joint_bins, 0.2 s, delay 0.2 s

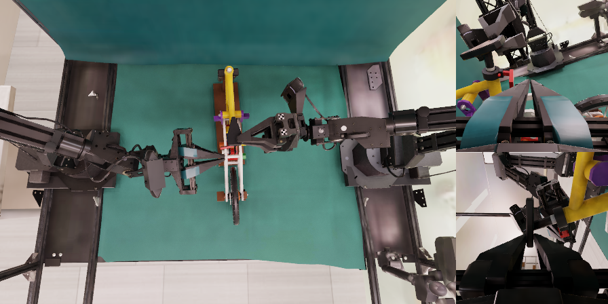R joints -5 -13 45 -19 -36 106, -14 -13 313, -12 99 3, 0 3 -100, 8. L joints -14 -9 52 -25 -46 41, -43 34 256, 6 -100 1, -92 -6 -39, 0. Camera -150 25 793, 22 -2 -97, 0 -100 2

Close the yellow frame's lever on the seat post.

129 127 127 128 130 128 0 128 128 128 128 128 128 0
